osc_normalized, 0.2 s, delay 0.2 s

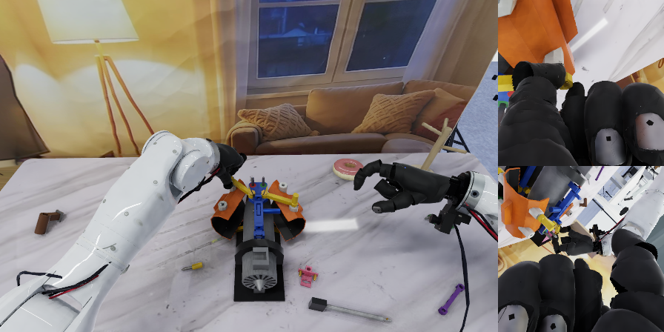R 446 -237 265, -34 85 -40, -94 -33 8, 42, tips -63 -105 192, -52 -158 205, -50 -116 104, -25 -109 113, -14 -106 108. L 603 43 157, 1 -28 -96, 100 -5 2, 13, tips -15 125 205, -5 134 201, -23 116 122, -2 109 119, 11 106 111. Camera 88 -19 703, 71 2 -70, 1 -100 -2

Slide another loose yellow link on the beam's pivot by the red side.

[0.000, 0.000, 0.000, 0.000, 0.000, 0.000, 0.05, 0.000, 0.000, 0.000, 0.000, 0.000, 0.000, 0.000, 0.000, 0.000, 0.000, 0.000, 0.000, 0.000, 0.000, 0.000, -0.047, 0.031, 0.003, 0.007, 0.006, 0.203, 1.00, 0.000, 0.000, 0.000, 0.000, 0.000, 0.000, 0.000, 0.000, 0.000, 0.000, 0.000, 0.000, 0.000, 0.000, 0.000]
